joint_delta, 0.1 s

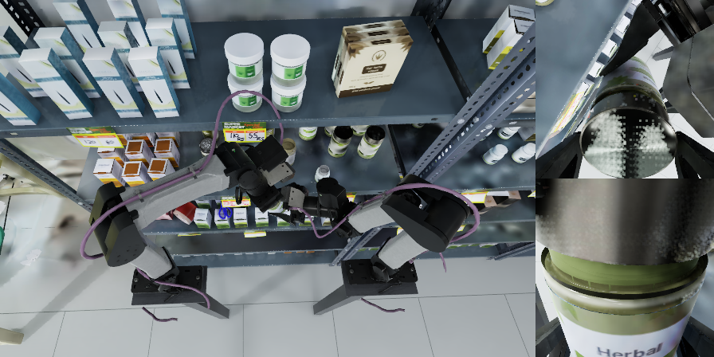R joints 44 90 15 54 -27 -24, 199 -11 95, 28 90 -33, 95 -21 24, 66. L joints -57 91 79 -61 1 0, 189 18 174, 15 -26 -95, -84 -55 2, 63. Camera -158 25 905, 48 -2 -88, -4 -100 0

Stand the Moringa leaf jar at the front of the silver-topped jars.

R500500500501500500485 L502506497502502502487
